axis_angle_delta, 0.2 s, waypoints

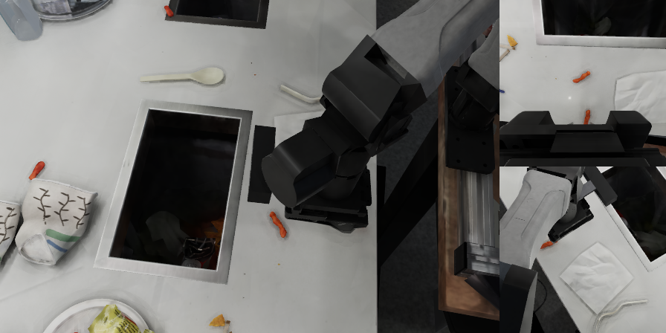R 186 230 47, 7 8 -99, 10 -99 -7, 33. Camera 273 495 650, 8 -46 -88, -98 -18 0

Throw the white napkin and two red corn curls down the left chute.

position: -0.9 -1.0 -3.3; rotation: -0.41 0.48 -0.78 11.2; gripper: 3.4
